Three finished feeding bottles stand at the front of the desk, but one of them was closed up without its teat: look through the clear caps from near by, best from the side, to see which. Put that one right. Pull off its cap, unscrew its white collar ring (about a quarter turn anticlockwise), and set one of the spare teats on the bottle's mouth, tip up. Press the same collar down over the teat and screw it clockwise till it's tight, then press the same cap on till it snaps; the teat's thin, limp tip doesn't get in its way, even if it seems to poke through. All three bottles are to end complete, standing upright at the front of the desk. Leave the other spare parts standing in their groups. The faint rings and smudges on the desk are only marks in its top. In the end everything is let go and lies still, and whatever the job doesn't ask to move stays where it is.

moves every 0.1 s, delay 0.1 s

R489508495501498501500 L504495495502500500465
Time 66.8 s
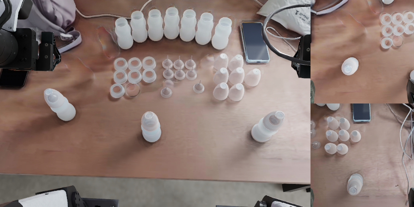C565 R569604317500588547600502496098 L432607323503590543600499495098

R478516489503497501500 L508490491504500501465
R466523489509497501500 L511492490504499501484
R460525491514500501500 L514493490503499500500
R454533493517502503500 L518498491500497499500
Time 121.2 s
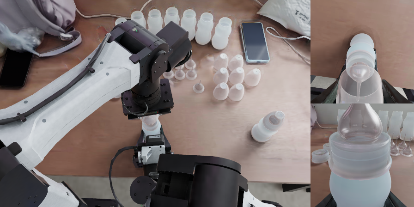C565 R487665307492507599600498509045 L488643306498600499599502516043

L501510499498500501500
L500508499
L500506499
hold
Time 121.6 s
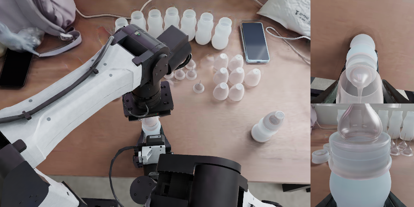C565 R487665307492507599600498509045 L487645306497600497599503516043

hold
hold
L501502499
L501503499
L501505498
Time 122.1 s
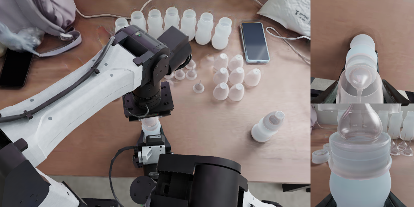C565 R487665307491507599600498509045 L487646306497600497599503516043

L501505497
L501503497
L501501498
L502499498
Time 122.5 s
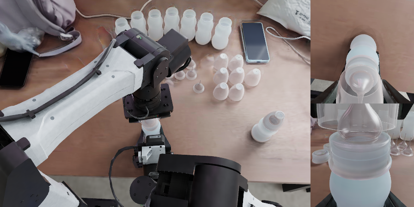C565 R487665307491507599600498509045 L487647305497600497599504516043

L502499498
L501499498
L502499498
L502502498
L501504499
L500505499
L500505499
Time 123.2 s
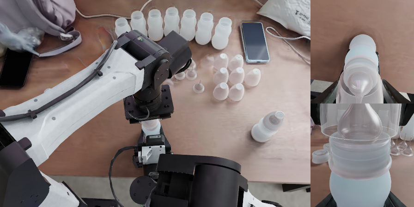C565 R487665307491507599600498509045 L488649305497600497599503516043

L500506499
L500507499
L500508499
L500508499
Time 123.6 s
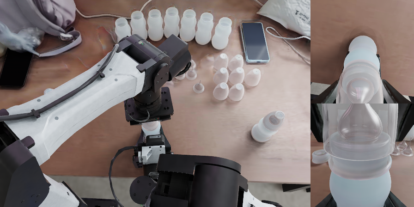C565 R487665307492507599600498509045 L488651305497600497599503516043

L500509499
L500510499
L500508499
L500509499
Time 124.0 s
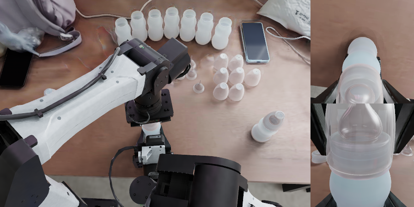C565 R487665307492507599600498508045 L488653305498600498599503516043

L500512499
L499512499
L499514498
L499517498
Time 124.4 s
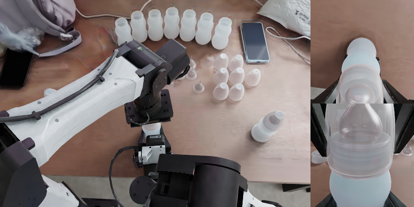C565 R487665307492507599600498508045 L488653305499600499599501516043

L499517498
L499517498497499502500
L499517498497499502500
L499517498497499502500
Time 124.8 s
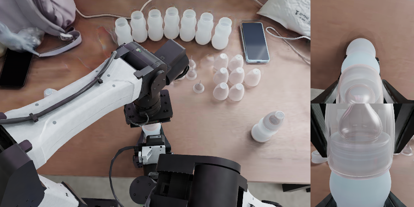C565 R487665307492507599600498508045 L488653305500600500599500516043

L499517498496499503500
L499517498496499503500
L499516498496499503500
L499516498496500503500
L500508499498500501500
R500500500500500501500 L501500500500500500500
R500500500500500500540 L501500500500500500524
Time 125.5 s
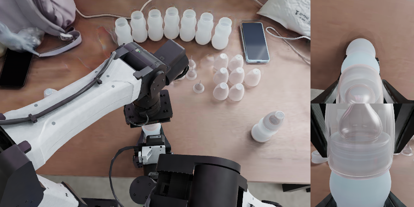C565 R487665307492507599600498508045 L488653305500600500599500516043

R500500500500500501540 L501501500500500500524
R500501500500500501521 L501501500499500500513
hold
hold
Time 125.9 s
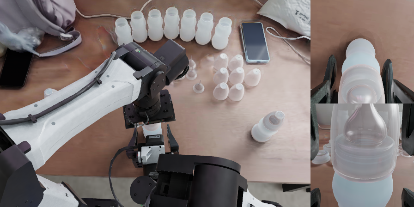C565 R487664307492507599600498508084 L488653305500600500599500516066

R501502500
R501502500
R508498485499496499500 L508479509504500497500
R515495469498491498500 L515458517507500493500
R519491459498488498500 L515439517507500494500
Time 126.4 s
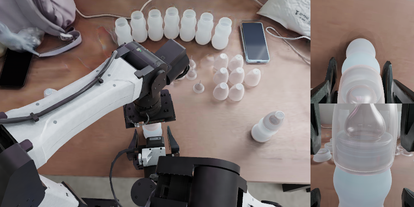C565 R488666302486509599599493514084 L489650306500600501599499516066

R518486460499489503500 L509434510504499496500
R508490476500495506500 L498460499498499502500
R500495491500502506500 L493485492494499505500
R500497500500504505500 L494498493495500504500
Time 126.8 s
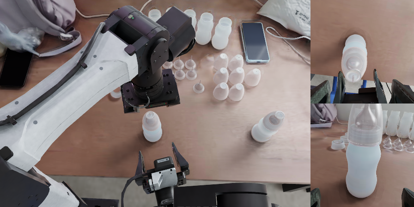C565 R490664292476510597597494525084 L489635306499600499599502516066

R499495501500503505500 L500497500
R500495501500502504500 L502494502
R500495501500502504500 L502494503
R500495501500502503500 L502494503
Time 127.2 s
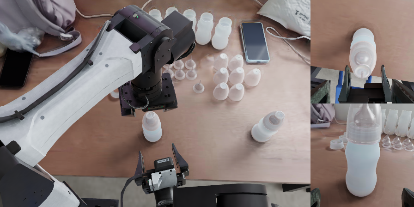C565 R490664292477509597597496523084 L488636305496600496599504516066

R500495501500502503500 L501494502
R500494501500502503500 L502494503
R499495500 L501496502
R500497500 L501497501
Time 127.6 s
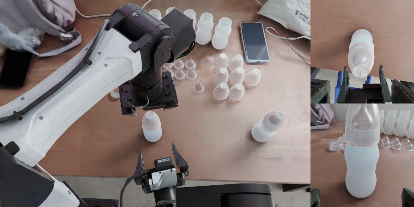C565 R490663292479509597598498522084 L488635306498600498599503516066

hold
hold
hold
hold
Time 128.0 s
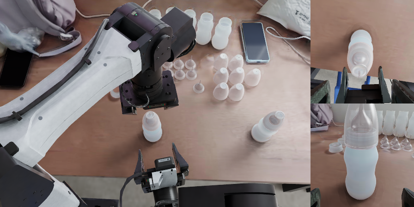C565 R490662292479509597598499521084 L488635306498600498599503516066

hold
hold
hold
hold
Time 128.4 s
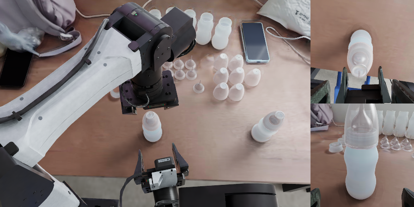C565 R490662292479509597598499521084 L488635306498600498599503516066

hold
hold
hold
hold
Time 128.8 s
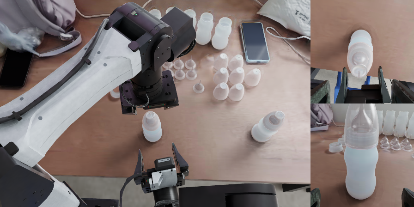C565 R490662292479509597598499521084 L488635306498600498599503516066

hold
hold
hold
hold
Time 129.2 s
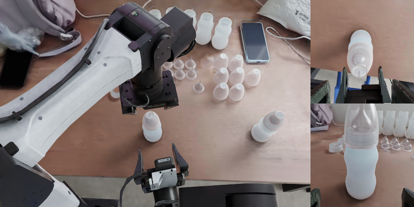C565 R490662292479509597598499521084 L488635306498600498599503516066

done
